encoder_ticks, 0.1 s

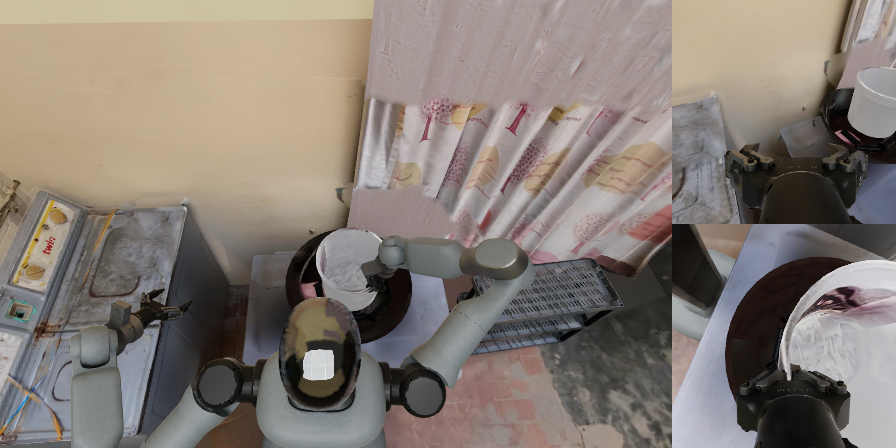R joints -129 -54 67 108 41 -16 -41, 402 -148 272, 0 19 -98, 91 40 8, 5. L joints 143 -53 -113 -121 -52 35 52, 294 467 447, 74 -30 -60, -36 -93 1, 102. Camera -176 -17 1560, 56 0 -83, 2 -100 2
578,1434,2815,3273,2511,1865,1585,5,3676,1441,761,668,1460,2445,2642,102

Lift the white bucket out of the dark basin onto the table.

637,1408,2846,3313,2492,1905,1540,0,3676,1441,761,668,1460,2445,2642,102
